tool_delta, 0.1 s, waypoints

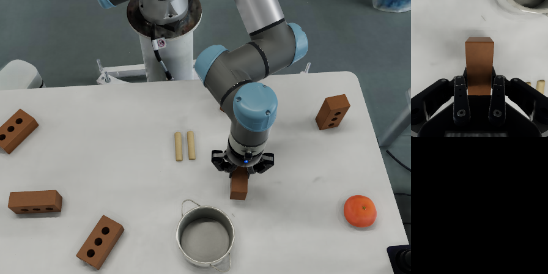R 97 913 385, 0 100 -1, -100 0 6, 37. Camera 973, 2 88 47, 100 -2 0

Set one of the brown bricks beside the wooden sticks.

R447568507500500488463
